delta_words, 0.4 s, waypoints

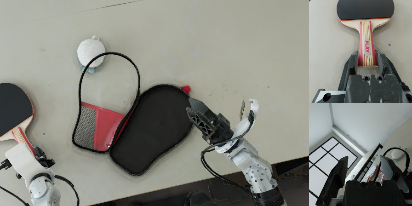R 83 737 268, -72 -34 60, 15 77 62, 61. L -335 931 206, -48 53 70, 80 -6 60, 34. Camera 949, 0 94 35, 100 0 0

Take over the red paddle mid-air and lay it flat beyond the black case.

R right 0 open 1 L left 7 down 2 near 7 tipnear 2 ccw 1 tipleft 2 close 34
